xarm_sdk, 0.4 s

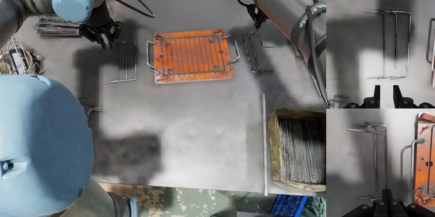R 722 -276 125, 0 0 -100, -14 99 0, 2. L 561 253 165, -1 0 -100, 16 -99 0, 22. Camera 78 4 750, 40 6 -91, 8 -100 -3
right.set_servo_cartesian([722.4, -275.7, 125.3, 179.9, 0.2, -172.0])
right.set_gripper_position(20)
left.set_servo_cartesian([561.1, 252.5, 165.3, -179.9, 0.6, 9.1])
left.set_gripper_position(213)

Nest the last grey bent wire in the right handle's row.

right.set_servo_cartesian([709.4, -326.7, 77.6, 180.2, -0.5, -171.9])
right.set_gripper_position(2)
left.set_servo_cartesian([561.1, 252.4, 165.3, -179.9, 0.7, 9.1])
left.set_gripper_position(212)
